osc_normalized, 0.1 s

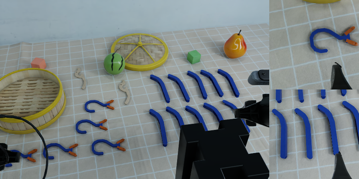R 263 -264 144, 64 2 -77, -7 -99 -9, 35. L 260 325 106, 50 -6 -87, -17 -98 -3, 29. Camera -111 76 647, 70 -11 -71, -16 -99 0

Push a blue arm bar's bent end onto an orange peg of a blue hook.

[0.088, 0.152, -0.063, -0.021, 0.031, -0.005, 0.31, 0.078, 0.055, -0.064, -0.013, 0.011, -0.129, 0.44]
